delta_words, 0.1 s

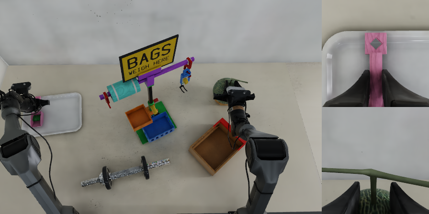R 298 903 542, 1 16 99, 100 1 -1, 34. L -563 1014 486, -6 94 35, 99 0 16, 14. Camera 1046, 0 90 43, 100 0 0

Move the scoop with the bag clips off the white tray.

R left 1 tipaway 0 close 1 L right 4 down 4 tipright 1 close 14
